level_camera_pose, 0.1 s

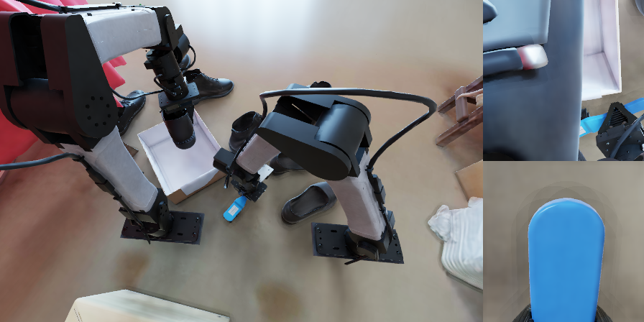R 7 685 232, 4 100 5, 77 0 -64, 22. L -164 460 375, 11 98 -17, 94 -5 34, 8. Camera 714, -3 89 46, 100 3 0
R502671308504600505577500436022 L459615344511598483594495534008

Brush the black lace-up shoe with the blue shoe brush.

R502672308504600507577501436000 L458618334510592463593505537000
